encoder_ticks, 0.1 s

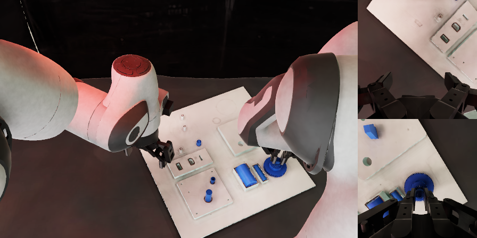R joints -5 5 -7 -155 2 159 -47, 398 -333 61, 0 1 -100, -20 -98 0, 14. L joints -31 2 -1 -147 -1 149 -51, 380 13 110, -1 -1 -100, -42 -91 1, 85. Camera -128 -50 961, 59 -2 -81, -4 -100 0
1989,2099,1972,284,2072,3859,1515,14,1697,2066,2035,373,2041,3740,1466,85

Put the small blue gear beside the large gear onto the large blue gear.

1989,2099,1972,284,2072,3859,1515,0,1689,2083,2043,383,2055,3748,1451,85
